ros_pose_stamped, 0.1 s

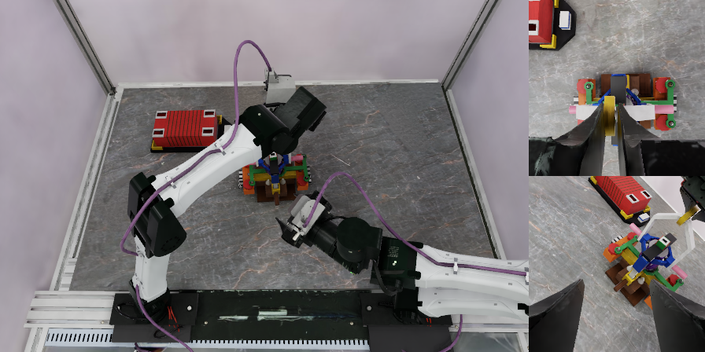R 164 -21 241, 67 73 -13, 73 -60 33, 60. L 365 11 240, 78 11 -62, 7 -99 -9, 9. Camera -172 6 956, 50 3 -86, 1 -100 -3
right_pose: {position: {x: 0.1643, y: -0.0213, z: 0.2406}, orientation: {x: -0.626, y: -0.416, z: -0.640, w: 0.161}}
right_gripper: {position: 0.0601}
left_pose: {position: {x: 0.3646, y: 0.0114, z: 0.2405}, orientation: {x: -0.900, y: -0.014, z: -0.432, w: 0.054}}
left_gripper: {position: 0.0088}

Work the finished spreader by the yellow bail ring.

right_pose: {position: {x: 0.1643, y: -0.0214, z: 0.2404}, orientation: {x: -0.626, y: -0.416, z: -0.639, w: 0.161}}
right_gripper: {position: 0.0604}
left_pose: {position: {x: 0.3637, y: 0.0086, z: 0.2816}, orientation: {x: -0.892, y: -0.022, z: -0.451, w: 0.030}}
left_gripper: {position: 0.0000}
